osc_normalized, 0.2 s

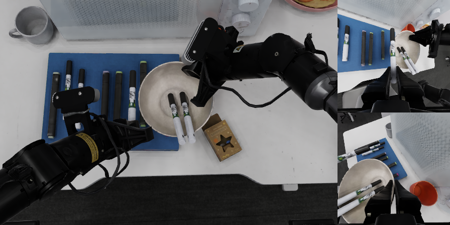R 339 -55 147, 22 59 -78, 89 -45 -9, 6. L 215 59 180, 40 -44 -80, -1 -88 48, 13. Camera 84 -9 856, 23 0 -97, -2 -100 0

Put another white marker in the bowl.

[0.000, 0.000, 0.000, 0.000, 0.000, 0.000, 1.00, -0.037, -0.085, 0.017, -0.034, 0.076, 0.012, 1.00]
